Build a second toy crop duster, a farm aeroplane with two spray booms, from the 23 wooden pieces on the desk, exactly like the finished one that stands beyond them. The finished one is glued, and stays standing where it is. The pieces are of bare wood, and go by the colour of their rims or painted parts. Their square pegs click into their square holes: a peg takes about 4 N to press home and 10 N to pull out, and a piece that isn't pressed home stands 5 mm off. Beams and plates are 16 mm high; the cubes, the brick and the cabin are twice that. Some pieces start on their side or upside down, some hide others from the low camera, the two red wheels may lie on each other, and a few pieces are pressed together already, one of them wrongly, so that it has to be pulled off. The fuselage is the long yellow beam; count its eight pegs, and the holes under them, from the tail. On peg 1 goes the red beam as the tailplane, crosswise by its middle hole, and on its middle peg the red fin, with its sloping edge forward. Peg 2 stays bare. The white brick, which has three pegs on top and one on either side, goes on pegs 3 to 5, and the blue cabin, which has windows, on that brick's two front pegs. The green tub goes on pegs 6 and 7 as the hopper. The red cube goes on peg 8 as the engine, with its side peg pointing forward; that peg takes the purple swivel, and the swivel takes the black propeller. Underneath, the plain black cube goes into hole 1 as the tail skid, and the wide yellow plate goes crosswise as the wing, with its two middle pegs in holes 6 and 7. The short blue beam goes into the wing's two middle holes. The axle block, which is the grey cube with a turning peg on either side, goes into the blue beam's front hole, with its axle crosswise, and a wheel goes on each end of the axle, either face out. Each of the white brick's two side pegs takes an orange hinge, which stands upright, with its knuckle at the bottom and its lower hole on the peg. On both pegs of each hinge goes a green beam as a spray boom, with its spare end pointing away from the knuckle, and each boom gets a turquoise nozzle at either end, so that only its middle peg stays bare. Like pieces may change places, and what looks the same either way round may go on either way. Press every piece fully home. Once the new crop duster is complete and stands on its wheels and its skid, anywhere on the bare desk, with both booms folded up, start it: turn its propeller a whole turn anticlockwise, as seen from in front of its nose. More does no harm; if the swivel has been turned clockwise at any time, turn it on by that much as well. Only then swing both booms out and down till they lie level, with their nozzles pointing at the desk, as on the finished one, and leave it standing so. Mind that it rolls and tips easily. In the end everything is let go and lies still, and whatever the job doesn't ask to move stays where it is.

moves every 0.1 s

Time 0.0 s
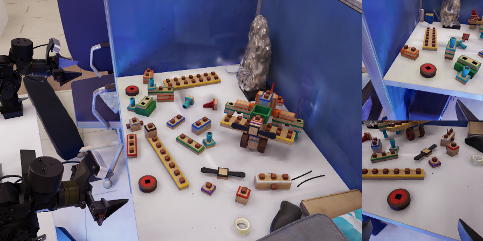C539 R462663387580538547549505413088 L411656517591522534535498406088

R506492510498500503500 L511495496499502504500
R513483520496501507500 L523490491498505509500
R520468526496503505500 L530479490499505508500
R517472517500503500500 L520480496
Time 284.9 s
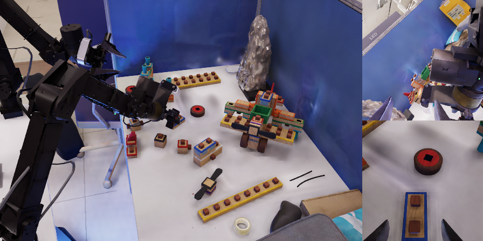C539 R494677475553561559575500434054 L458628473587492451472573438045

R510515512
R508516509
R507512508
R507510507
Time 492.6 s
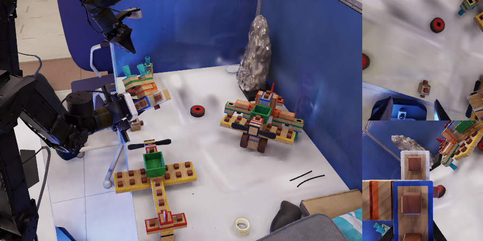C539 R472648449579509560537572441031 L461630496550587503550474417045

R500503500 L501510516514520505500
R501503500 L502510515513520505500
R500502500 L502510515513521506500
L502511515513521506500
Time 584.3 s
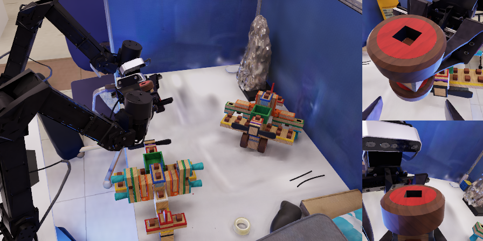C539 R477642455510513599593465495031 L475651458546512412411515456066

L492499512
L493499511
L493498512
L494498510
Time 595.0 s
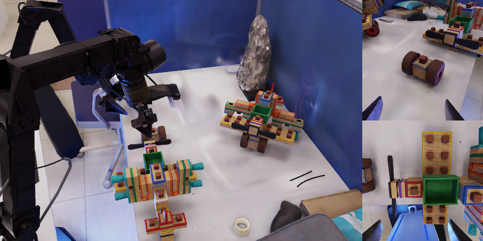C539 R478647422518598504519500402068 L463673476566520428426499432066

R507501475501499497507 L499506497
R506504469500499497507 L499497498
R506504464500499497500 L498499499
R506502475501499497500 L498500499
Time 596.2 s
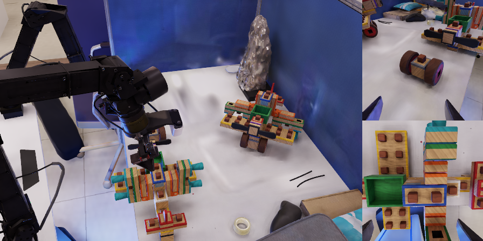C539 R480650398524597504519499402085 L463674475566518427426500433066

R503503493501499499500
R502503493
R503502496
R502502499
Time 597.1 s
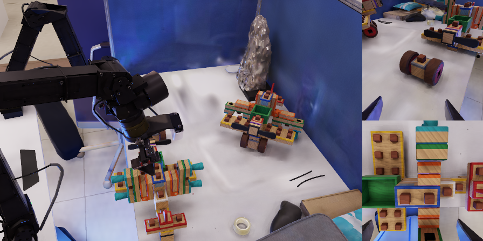C539 R481651396525597505519500402085 L463674475566518427426500433066

hold
hold
hold
R503512500
R505520501
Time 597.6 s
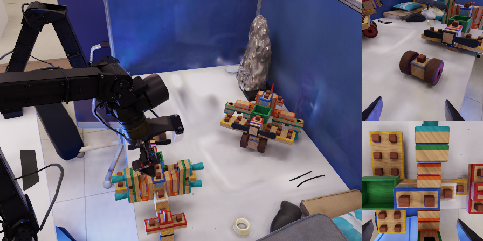C539 R481652396525597505519500402085 L463674475566518427426500433066

R505520501
R505515502
R505513501
R504512501
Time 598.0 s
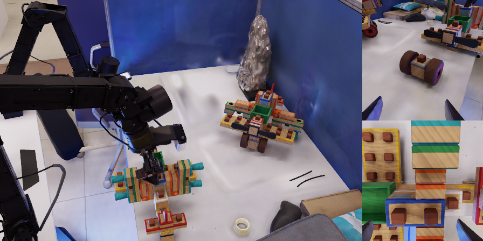C539 R483660396524597505519500402085 L463674475566518427426500433066

R504509501
R503508501
R502507501
R502508501
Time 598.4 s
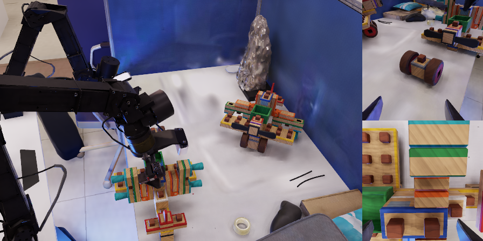C539 R484663396524597505519500402085 L463674475566518427426500433066

R502508501
R502506500
R501502500500499499492
R501500501500499499492
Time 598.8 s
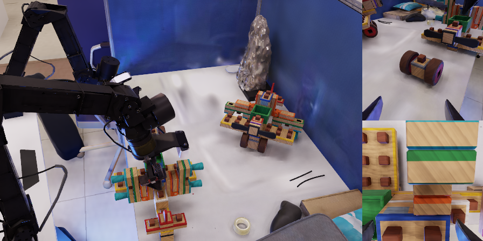C539 R484665396525597505520500402081 L463674475566518427426500433066

R500500500500500500495
hold
hold
hold
R500499500500500500460
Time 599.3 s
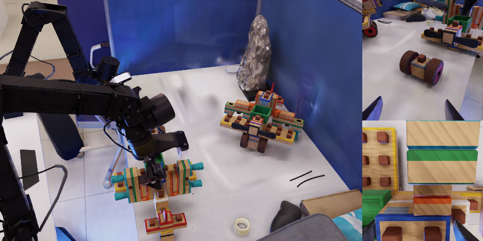C539 R484665396525597505520500402072 L463674475566518427426500433066

R500499500500500500460
R500499500500500500460
R500499500500500500460
R500499500500500500460
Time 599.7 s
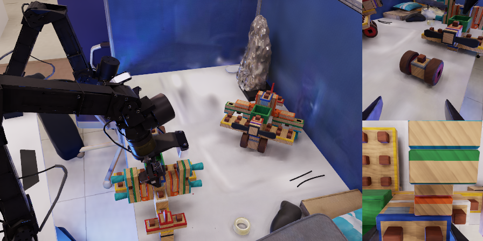C539 R484665396524597505520500402063 L463674475566518427426500433066

R500499500500500500460
hold
hold
hold
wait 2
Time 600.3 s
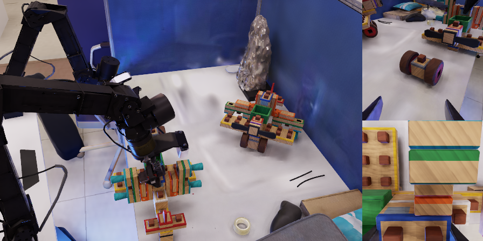C539 R484665396524597505520500402063 L463674475566518427426500433066

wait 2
R501485501 L490494505500498500500
R500471501 L480488509500496500500
R501466514 L478482511501495499500
R500470525 L481482512501494499500
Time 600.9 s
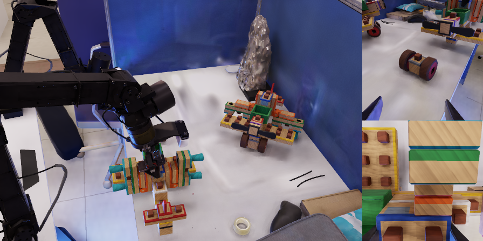C539 R484656398524597504521499402063 L456670478569518430428500430066

R499480526 L486488509501495500500
R498489528 L494495505501497501500
R498492531 L499499502
R499491538501501498490
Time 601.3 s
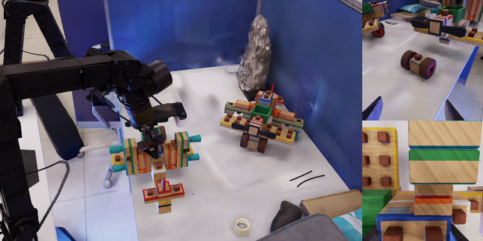C539 R482652410523597504522499402063 L453668479570518431430500428066

R499490540
R500490538
R501492534
R501494522
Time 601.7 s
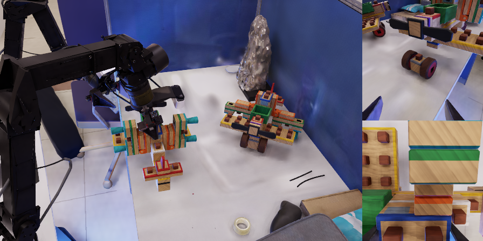C539 R481649424523597505522500403063 L453668480571519432431500428066

R501494518501501498490
R502493516
R503493517
R502494516
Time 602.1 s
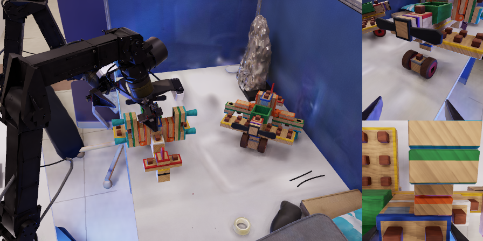C539 R481648430523597506522500403063 L453668480571519432431500428066

R501495512
R502495509
R503495508
R503495508500501497490
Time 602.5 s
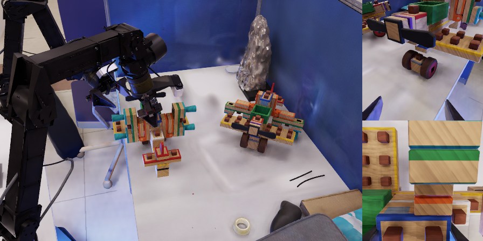C539 R481648434522597505522500402063 L453668480571519432431500428066

R503495508500501497490
R502495508
R503496505
R503496502
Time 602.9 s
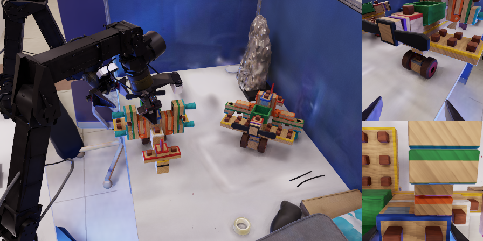C539 R481648436523597505522500402063 L453668480571519432431500428066

R504496500
R504496501
R504496501501501497490
R504496501
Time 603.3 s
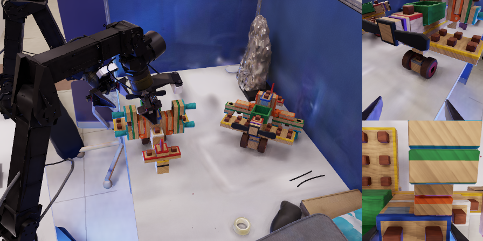C539 R481647436523597505522499402063 L453668480571519432431500428066

R503496501
R502497501
R501497501
R501498501
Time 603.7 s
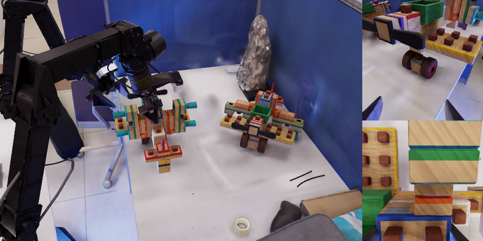C539 R482647436524597505521500402063 L453668480571519432431500428066

R500498500
hold
hold
hold
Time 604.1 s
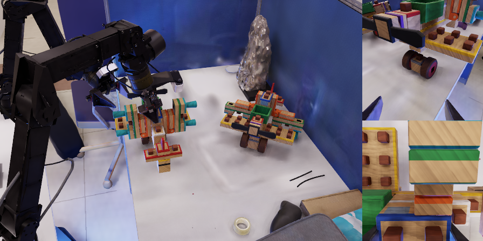C539 R482647436525597505521500402063 L453668480571519432431500428066

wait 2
R500504500
R500506501
R500508501499500500490
R500507501
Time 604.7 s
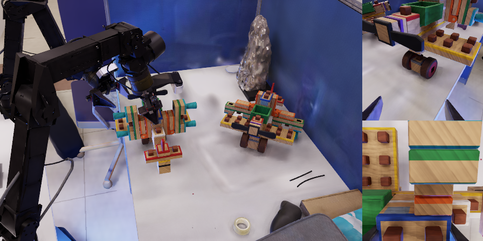C539 R482648436525597505521500402063 L453668480571519432431500428066

R500507500
R500508500
R500506499
R500503500
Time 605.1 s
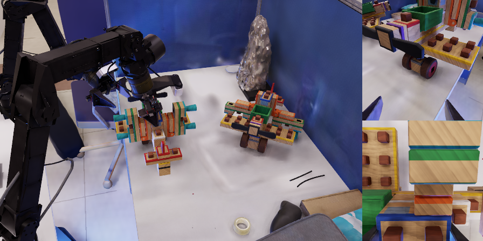C539 R481650436525597505521499402063 L453668480571519432431500428066

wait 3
R500502500
R500502500498500501490
R500503500
R500504499
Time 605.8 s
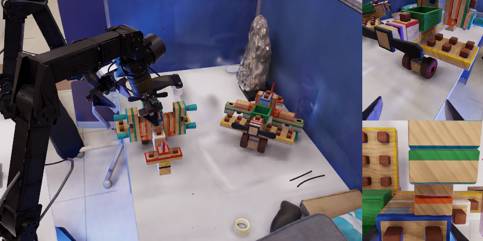C539 R482650437525597504521499402063 L453668480571519432431500428066

R499505499
R500505499
R500506499
R500506499
R500507499
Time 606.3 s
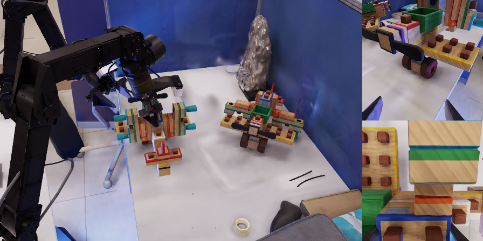C539 R482651437525597504521498402063 L453668480571519432431500428066

R500507499
R500506499
R500504499
R500502500
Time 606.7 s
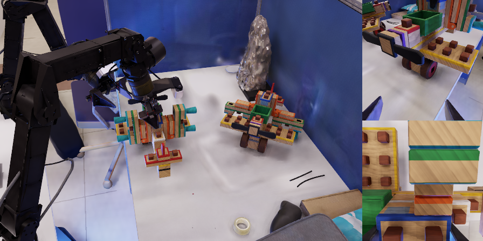C539 R482652436525597503521498402063 L453668480571519432431500428066

R500502500
R500502499
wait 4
R499505499
R499508498
R498508497498500501490
R498507495496500502490
